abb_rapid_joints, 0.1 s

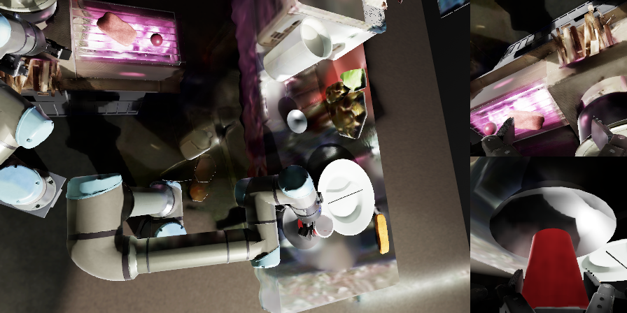R joints 26 -124 108 -123 -115 21, 190 -589 534, -7 -78 -62, 100 -9 0, 73. L joints 73 -128 113 -104 -82 -15, 369 320 419, 49 1 -87, -2 100 0, 88. Camera 0 8 1276, 33 -32 -89, 32 -85 42
T_ROB_R: MoveAbsJ [25.8,-124.1,108.5,-122.5,-114.6,20.9], vmax, fine, tool0;
T_ROB_R: g_MoveTo 72.5;
T_ROB_L: MoveAbsJ [73.5,-127.6,112.8,-104.1,-81.9,-15.1], vmax, fine, tool0;
T_ROB_L: g_MoveTo 87.5;

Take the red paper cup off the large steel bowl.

T_ROB_R: MoveAbsJ [25.9,-123.5,105.8,-120.5,-114.7,20.9], vmax, fine, tool0;
T_ROB_R: g_MoveTo 72.2;
